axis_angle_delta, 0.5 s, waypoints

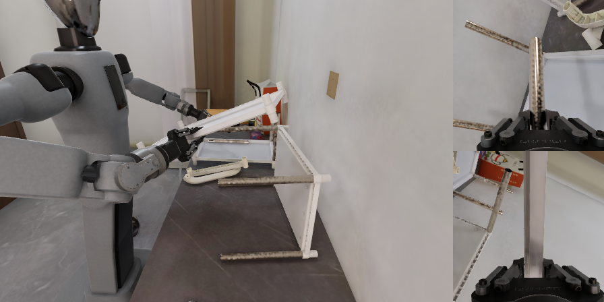R 400 -149 389, 48 88 7, -39 14 91, 21. L 385 525 189, 90 -18 -40, -44 -30 -85, 21. Camera 514 -856 646, -5 91 -41, 100 6 0

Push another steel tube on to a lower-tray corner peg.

right position: 0.0 0.0 0.0; rotation: 0.75 -0.66 0.01 0.1; gripper: 0.0
left position: -3.0 -4.8 3.3; rotation: 0.74 -0.39 -0.54 32.4; gripper: 0.0
